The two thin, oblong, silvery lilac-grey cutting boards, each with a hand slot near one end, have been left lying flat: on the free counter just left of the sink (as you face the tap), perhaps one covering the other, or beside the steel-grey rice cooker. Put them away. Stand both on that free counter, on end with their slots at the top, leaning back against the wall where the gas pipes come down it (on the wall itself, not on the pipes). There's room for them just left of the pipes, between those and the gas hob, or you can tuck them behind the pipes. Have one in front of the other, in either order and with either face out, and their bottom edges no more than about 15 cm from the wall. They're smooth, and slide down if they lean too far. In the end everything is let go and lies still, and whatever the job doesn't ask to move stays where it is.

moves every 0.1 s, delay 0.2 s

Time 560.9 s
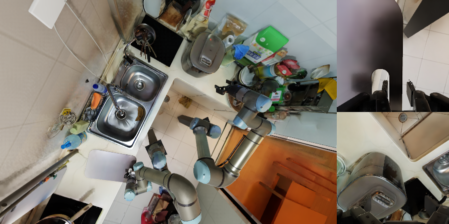C602 R625706284480587544408498461087 L475810091500600500597500475033

L500500500500500500469
L500500500500500500478
L500500500500500500478
L500500500500500500478
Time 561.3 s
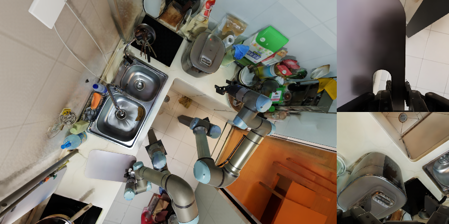C602 R625706284480587544408498461087 L475811091500600500597500475022

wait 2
L499494500499499499490
L498489499499498497490
L494477499498495494490
L492470500498494492490
L489458510498490489490
L489453518498488487490
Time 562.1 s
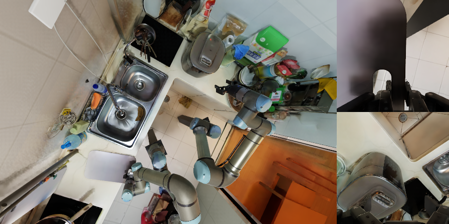C602 R625706284480587544408498461087 L474805091507600499598493480023

L487449531498484485490
L487450538499484485490
L487451545500482486490
L488453547501482487490
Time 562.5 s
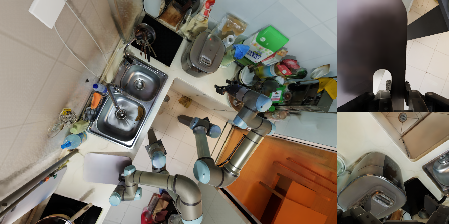C602 R625706284480587544408498461087 L470787100525597500597475498023

L489455549501481487490
L489456549502481487490
L489458548503479487490
L489458547504478487490
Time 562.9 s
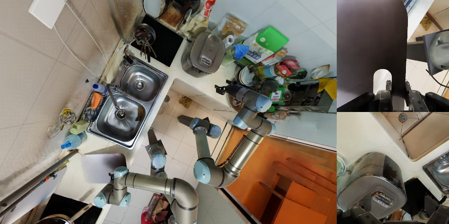C602 R625706284480587544408498461087 L466771117540591509589459519023

L484460544505476487490
L480460540506476488490
L472462536507475489490
L469462533507474489490
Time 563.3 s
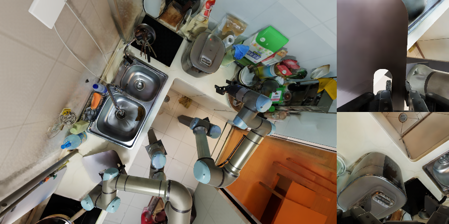C602 R625706284480587544408498461087 L460756133548583527573444540023

L463464528508473490490
L461466525509473490490
L459468522510473492490
L460469522510472492490
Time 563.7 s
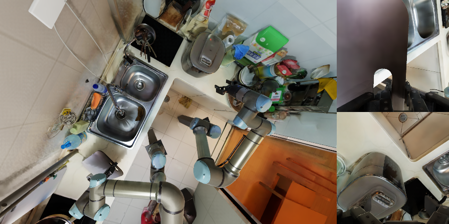C602 R625706284480587544408498461087 L448743144545573551549432554023

L460470516511471494490
L459470512511470495490
L458472504512469496490
L459473500512469497490
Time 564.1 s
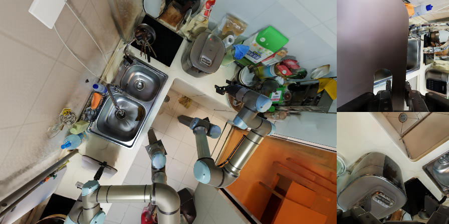C602 R625706284480587544408498461087 L433732151528561574522421557023

L462476491512470498490
L463477487511471499490
L466480482511474500490
L468482481510476501490
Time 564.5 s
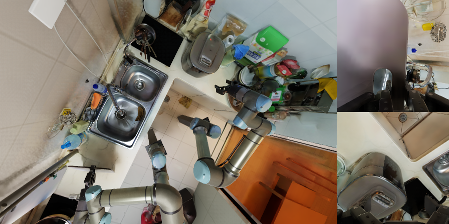C602 R625706284480587544408498461087 L418723149499549587499413549023

L471484478509477502490
L473485477509477502490
L476485475509476503490
L478485475509476504490
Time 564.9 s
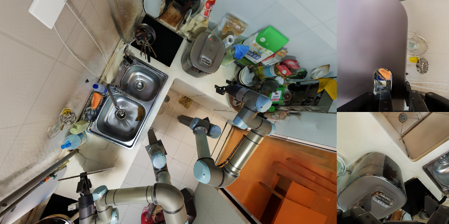C602 R625706284480587544408498461087 L407717141471538588489407536023

L481486474509475505490
L483487474509475505490
L483487473509474506490
L482486473508473507490
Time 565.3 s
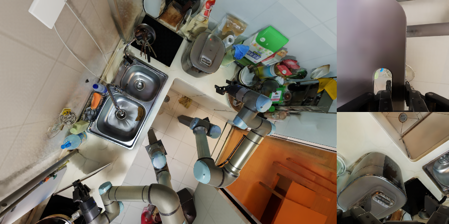C602 R625706284480587544408498461087 L400712132443526578485403521022

L474486472507474508490
L467485473506475508490
L463487478505481506490
L464488483503485505490
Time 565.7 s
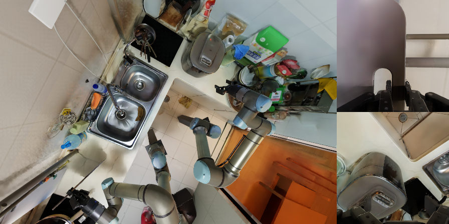C602 R625706284480587544408498461087 L391708122419513557489401508022

L472492490502492503490
L479494493501495503490
L490496497
L495497499
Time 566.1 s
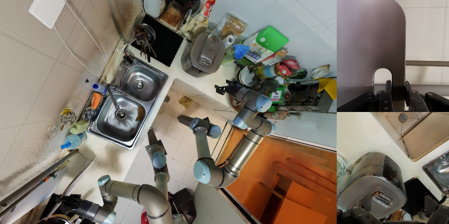C602 R625706284480587544408498461087 L380705116411508545493400503022

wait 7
L497500493500499499490
L493500487500498499490
L484501472500496498490
L477502463499495498490
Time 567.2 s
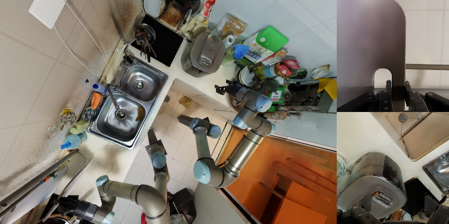C602 R625706284480587544408498461087 L378704114410507544493400503022

L463502450499494498490
L455503446499494497490
L444504454499495497490
L441506466498497496490
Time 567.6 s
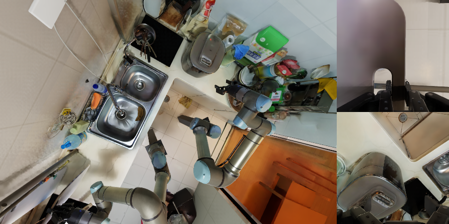C602 R625706284480587544408498461087 L366704099408510537491400504022

L438507487498499497490
L438507501498500496490
L444508516499500496490
L449508521499500496490
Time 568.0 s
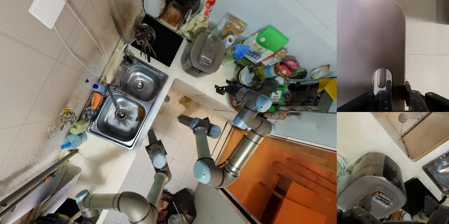C602 R625706284480587544408498461087 L345706091407514535487401505022

L459509521
L463508518499500498490
L475507512
L482506509
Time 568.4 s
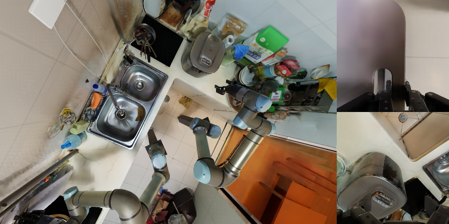C602 R625706284480587544408498461087 L328708098408518535484402506022

L489506506
L489506505
L493504503
L497502501
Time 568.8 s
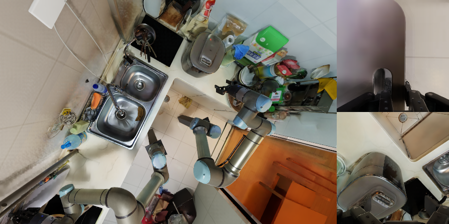C602 R625706284480587544408498461087 L323710101408518534483402507022

hold
hold
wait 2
L500502500500500500516
L500503500500500500516
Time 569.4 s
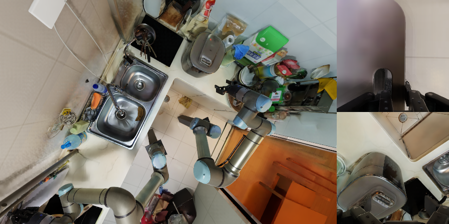C602 R625706284480587544408498461087 L322710101408519534483402507022

L500502500500500500516
L499504500500500500508
L506503497
L512501495
